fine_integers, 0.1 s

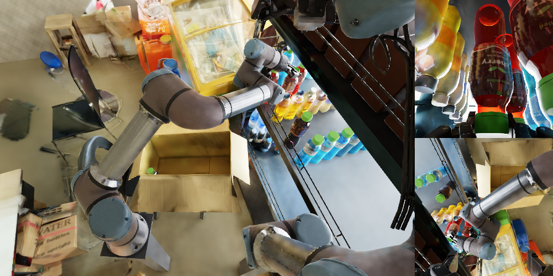R 334 -126 654, 50 -3 -86, 1 100 -2, 87. L 719 -362 237, 30 -79 -54, 94 34 2, 41. Camera -173 18 932, 57 1 -82, 6 -100 3
33413,-12641,65446,122,26141,-323,8731,71892,-36182,23684,12840,18173,-6767,4087

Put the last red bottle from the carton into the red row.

33419,-12643,65445,123,26140,-318,8741,74036,-36048,23702,12884,18197,-6709,91
